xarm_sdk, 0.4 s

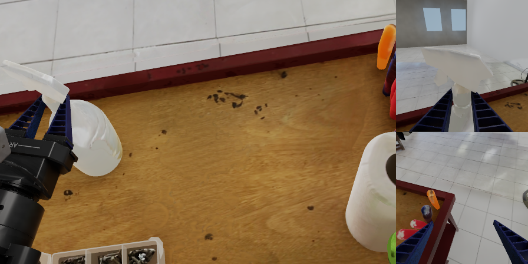R 432 -220 145, 78 12 -62, 15 -99 -1, 103. L 516 394 193, 88 -47 0, -47 -88 1, 31. Camera 67 190 796, 48 3 -88, -25 -95 -17
right.set_servo_cartesian([432.5, -220.0, 145.0, -179.4, -51.9, 7.9])
right.set_gripper_position(850)
left.set_servo_cartesian([516.3, 393.9, 192.6, 75.8, -89.3, 76.4])
left.set_gripper_position(254)

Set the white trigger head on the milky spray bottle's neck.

left.set_servo_cartesian([515.9, 394.0, 190.5, 94.3, -89.5, 57.9])
left.set_gripper_position(381)
